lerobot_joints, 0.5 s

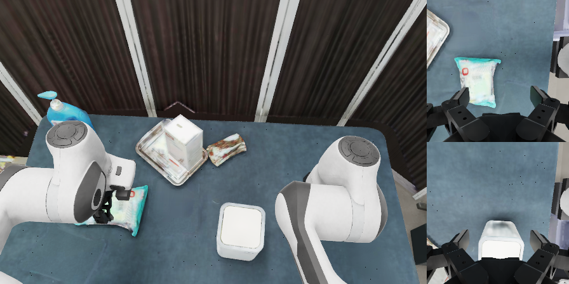R joints 1 -41 -1 -153 1 112 46, 327 -242 318, -2 2 -100, -100 1 2, 85. L joints 0 -40 1 -154 1 112 45, 324 258 312, -3 0 -100, -100 -1 3, 85. Camera 57 -13 1129, 49 2 -87, 6 -100 1
{"right_j1.pos": 0.8, "right_j2.pos": -40.5, "right_j3.pos": -0.6, "right_j4.pos": -153.2, "right_j5.pos": 0.9, "right_j6.pos": 111.6, "right_j7.pos": 45.6, "right_grip.pos": 100, "left_j1.pos": 0.2, "left_j2.pos": -40.2, "left_j3.pos": 1.0, "left_j4.pos": -153.6, "left_j5.pos": 0.9, "left_j6.pos": 111.6, "left_j7.pos": 45.4, "left_grip.pos": 100}

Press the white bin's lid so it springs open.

{"right_j1.pos": 3.0, "right_j2.pos": -41.8, "right_j3.pos": 4.3, "right_j4.pos": -158.1, "right_j5.pos": 4.0, "right_j6.pos": 115.6, "right_j7.pos": 50.9, "right_grip.pos": 36, "left_j1.pos": 0.2, "left_j2.pos": -40.2, "left_j3.pos": 1.0, "left_j4.pos": -153.6, "left_j5.pos": 0.9, "left_j6.pos": 111.6, "left_j7.pos": 45.4, "left_grip.pos": 100}
